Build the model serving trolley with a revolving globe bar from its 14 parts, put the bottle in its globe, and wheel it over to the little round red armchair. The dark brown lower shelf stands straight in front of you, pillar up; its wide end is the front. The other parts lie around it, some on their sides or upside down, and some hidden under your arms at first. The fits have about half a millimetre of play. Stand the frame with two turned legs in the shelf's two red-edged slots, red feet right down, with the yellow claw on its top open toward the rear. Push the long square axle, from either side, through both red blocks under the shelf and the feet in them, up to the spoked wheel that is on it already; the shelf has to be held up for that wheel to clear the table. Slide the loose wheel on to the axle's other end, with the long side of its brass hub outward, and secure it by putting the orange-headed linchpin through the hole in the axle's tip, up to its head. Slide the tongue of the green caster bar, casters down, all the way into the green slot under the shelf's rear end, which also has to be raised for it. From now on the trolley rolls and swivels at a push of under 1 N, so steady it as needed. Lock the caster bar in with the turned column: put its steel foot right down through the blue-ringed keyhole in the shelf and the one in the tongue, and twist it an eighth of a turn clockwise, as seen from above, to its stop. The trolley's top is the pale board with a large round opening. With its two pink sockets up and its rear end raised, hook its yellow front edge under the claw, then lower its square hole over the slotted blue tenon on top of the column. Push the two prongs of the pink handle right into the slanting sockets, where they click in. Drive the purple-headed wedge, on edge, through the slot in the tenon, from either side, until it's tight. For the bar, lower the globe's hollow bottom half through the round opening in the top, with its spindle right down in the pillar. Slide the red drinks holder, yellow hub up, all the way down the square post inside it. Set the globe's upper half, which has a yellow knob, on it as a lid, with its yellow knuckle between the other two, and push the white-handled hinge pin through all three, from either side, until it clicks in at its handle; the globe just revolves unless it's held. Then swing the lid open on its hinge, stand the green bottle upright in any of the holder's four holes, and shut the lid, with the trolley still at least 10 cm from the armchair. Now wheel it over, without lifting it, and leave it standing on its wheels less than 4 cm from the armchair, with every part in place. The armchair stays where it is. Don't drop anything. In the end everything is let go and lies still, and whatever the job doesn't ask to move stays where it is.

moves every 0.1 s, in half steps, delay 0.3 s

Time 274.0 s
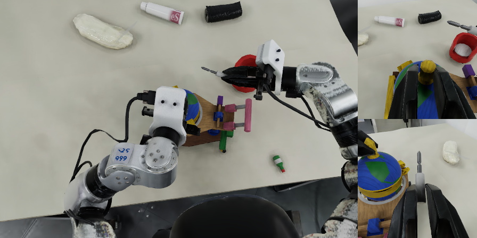C568 R522624326407528523524500597010e581613272 L501623315519537591598498480015e457629263

L504516496
L500500500500500500490
hold
hold
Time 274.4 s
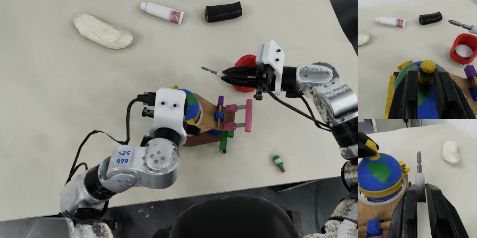C568 R522624326407528523524500597010e581613272 L501623315519535592598498481015e456628263

hold
hold
hold
L500500500496502500490
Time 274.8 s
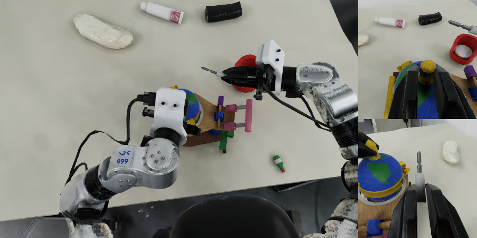C568 R522624326407528523524500597010e581613272 L501623315519535592598498481015e456628263

L502500498492502499490
L502500498494502499490
hold
hold
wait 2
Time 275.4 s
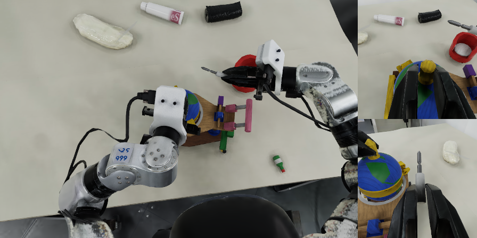C568 R522624326407528523524500597010e581613272 L502623315520538591598497480015e456627263

hold
hold
L502500500498500498490
hold
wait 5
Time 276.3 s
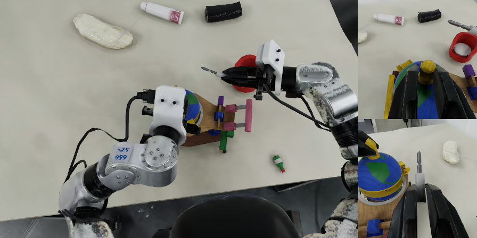C568 R522624326407528523524500597010e581613272 L502623315520538590598497480015e456627264

L502498500
L502496500
L502496500
L500496502
L500496502
L500496502e494490501
Le494490501
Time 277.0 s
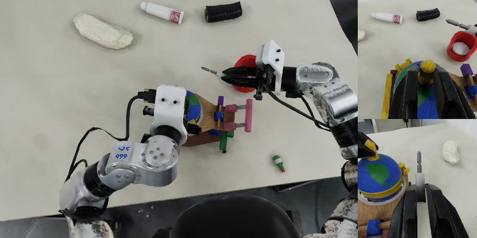C568 R522624326407528523524500597010e581613272 L502623315521539590598495479015e456627264

hold
hold
hold
hold
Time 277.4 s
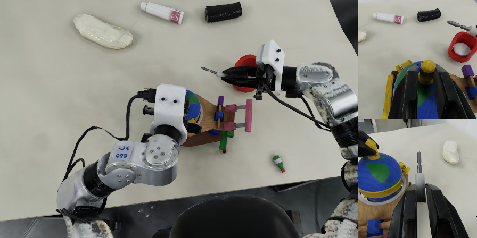C568 R522624326407528523524500597010e581613272 L502623316520539590598496480015e456626264

L500500498504500502490
L500502498505502505490
L500506498504502504490
L498510500
L496512500
L496514500
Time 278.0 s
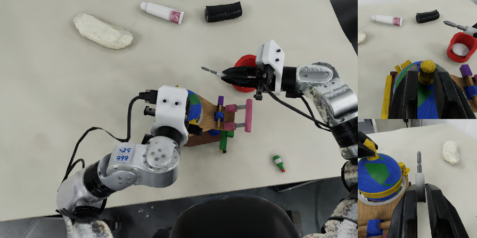C568 R522624326407528523524500597010e581613272 L503623315521537590598497479015e456626264

L496516500
L498518500
L500500500500500500490
hold
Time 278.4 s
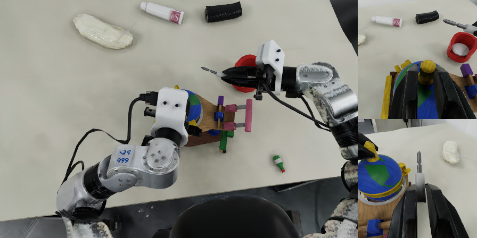C568 R522624326407528523524500597010e581613272 L503623315521536591598498478015e455627263

hold
hold
hold
L498498502
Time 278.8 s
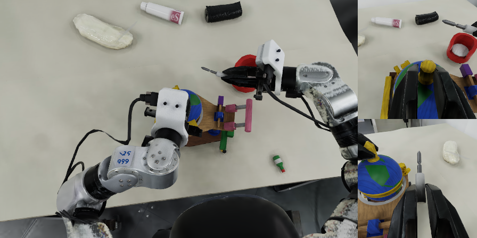C568 R522624326407528523524500597010e581613272 L503623315522535591597498478015e455627263

L498496502
L496494504496500500490
L491494505494500499490
L491496505
L496500502
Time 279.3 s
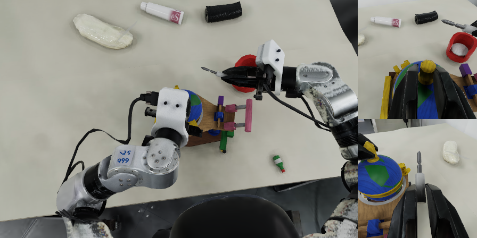C568 R522624326407528523524500597010e581613272 L503623315522536591597498477015e455627263

hold
hold
hold
hold
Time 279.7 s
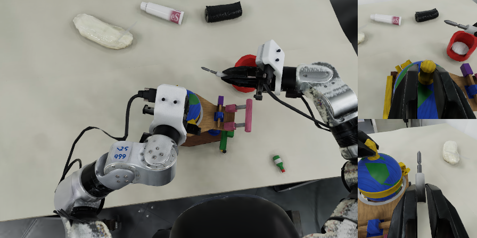C568 R522624326407528523524500597010e581613272 L502623315522538590597497477015e455625264

hold
hold
L498502500
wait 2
L498504500
L498504500
L500504500
L500506500
L500508500
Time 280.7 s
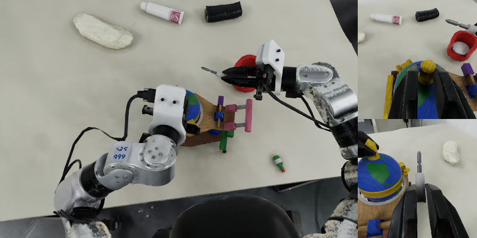C568 R522624326407528523524500597010e581613272 L502623315522539590597497478015e455626263

L500510500e493498495
L502510500e492496497
L502512498
L504512498
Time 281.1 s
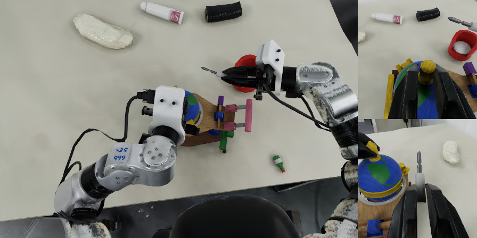C568 R522624326407528523524500597010e581613272 L501624316521538590598497478015e454626263

L502510498
L502508498
L502506498
L502506498
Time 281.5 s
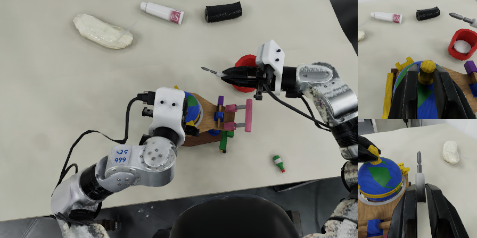C568 R522624326407528523524500597010e581613272 L501626316521538590598497478015e453626262

L502506498
L502506498
L502506498
L502506498
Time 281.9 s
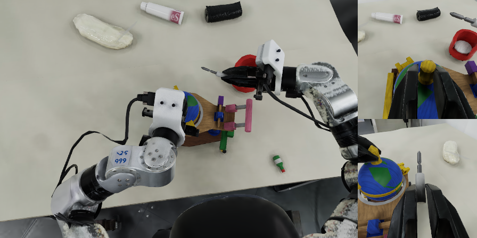C568 R522624326407528523524500597010e581613272 L501626316521538590598497478015e453627262

L500500500500500500490
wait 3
L500500500500500500521
L500500500500500500521
L500500500500500500516
hold
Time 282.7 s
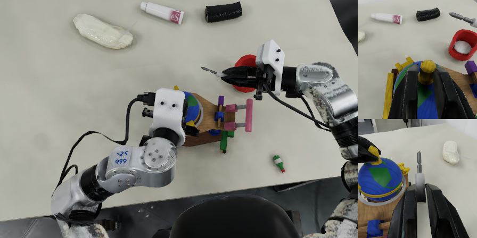C568 R522624326407528523524500597010e581613272 L502626316522537590598497478016e453627262

hold
hold
hold
L500498500504514498505
